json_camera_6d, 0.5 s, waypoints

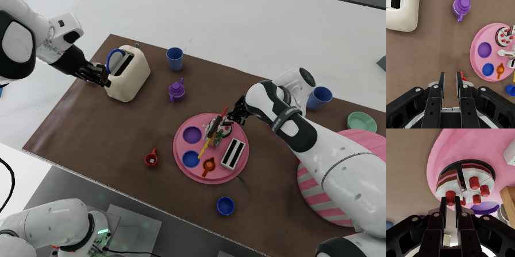R 156 -52 873, -48 27 84, -25 87 -42, 14. L -272 -140 640, 30 27 92, 93 14 -35, 20. Camera 859, -1 -43 -90
{"right": {"position": [0.156, -0.052, 0.873], "rotation": [0.845, 0.405, 0.349, -0.245, 0.874, -0.420], "gripper": 0.014}, "left": {"position": [-0.272, -0.140, 0.640], "rotation": [0.223, -0.953, 0.204, 0.927, 0.143, -0.347], "gripper": 0.020}}

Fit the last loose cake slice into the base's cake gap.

{"right": {"position": [0.154, -0.048, 0.883], "rotation": [0.845, 0.403, 0.353, -0.242, 0.875, -0.419], "gripper": 0.000}, "left": {"position": [-0.272, -0.140, 0.640], "rotation": [0.223, -0.953, 0.205, 0.927, 0.142, -0.346], "gripper": 0.020}}
